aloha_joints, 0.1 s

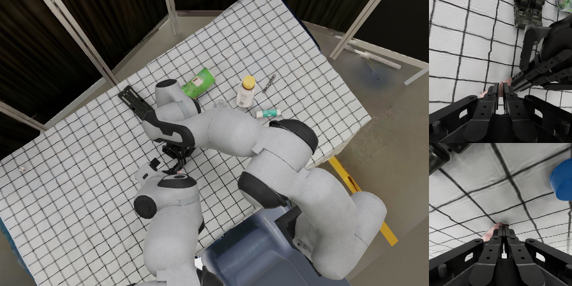R joints 18 42 0 -99 28 108 -16, 472 13 25, -58 28 -76, -45 -89 2, 2. L joints -23 15 -6 -142 -92 173 6, 454 60 54, 27 -32 -91, 15 -92 37, 7. Camera 246 14 1299, 17 -11 -98, -56 -83 0
[-0.394, 0.267, -0.105, -2.474, -1.605, 3.014, 0.104, 0.08, 0.317, 0.733, 0.002, -1.730, 0.487, 1.879, -0.278, 0.02]

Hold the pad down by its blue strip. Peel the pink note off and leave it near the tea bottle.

[-0.388, 0.264, -0.107, -2.476, -1.594, 3.013, 0.097, 0.00, 0.313, 0.751, 0.009, -1.723, 0.502, 1.903, -0.289, 0.00]
